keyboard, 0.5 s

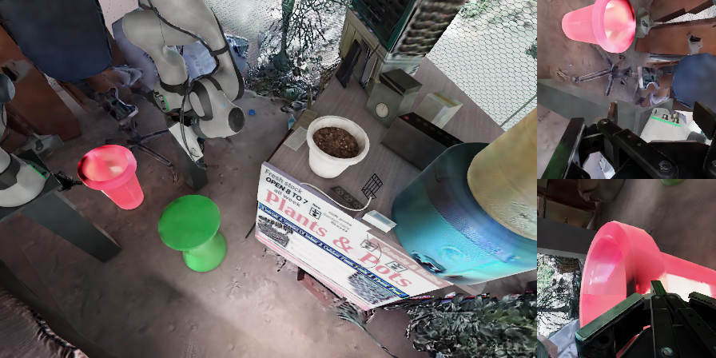R -854 1155 686, 85 45 29, -30 85 -44, 0. L -277 708 676, -69 60 41, -52 -80 30, 84. Camera 1540, 8 83 55, 100 -10 0

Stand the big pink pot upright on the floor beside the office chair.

R> a13 r7 s5 z40 L> d6 r24 w9 k1
